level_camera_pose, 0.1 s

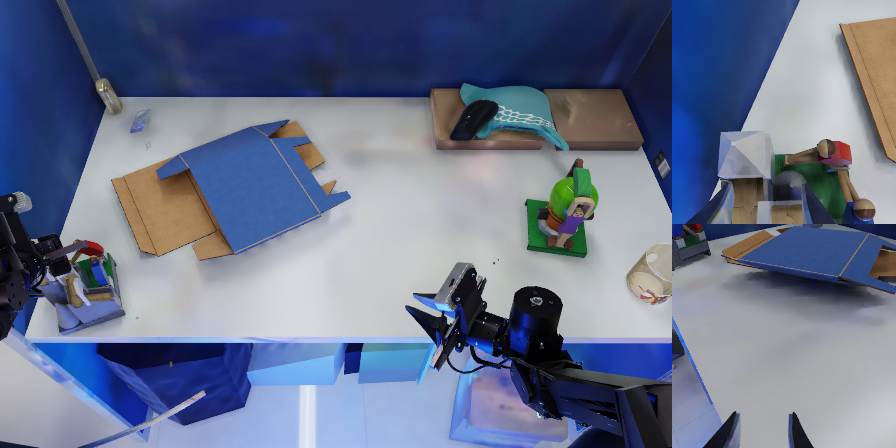R 124 749 369, -82 25 52, 54 1 84, 21. L -458 699 431, -26 66 70, 93 -2 37, 32. Camera 854, 0 82 57, 100 0 0
R531687342418525552554501584021 L385675358474566570593498537032

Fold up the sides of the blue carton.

R531687342418524551553501585021 L386675354474570566593500537033
